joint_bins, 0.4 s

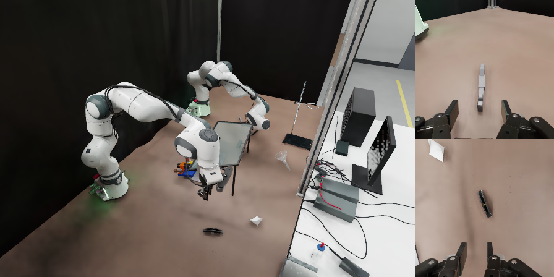R joints 23 13 -21 -102 7 113 -4, 611 -485 280, -4 4 -100, 3 -100 -4, 30. L joints -47 53 34 -101 2 94 -148, 416 531 33, -63 59 -50, 69 73 -1, 62. Camera 954 -1103 1122, -39 70 -60, 88 48 0

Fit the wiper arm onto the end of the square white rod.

128 128 128 128 128 128 128 85 122 131 135 123 123 133 132 178
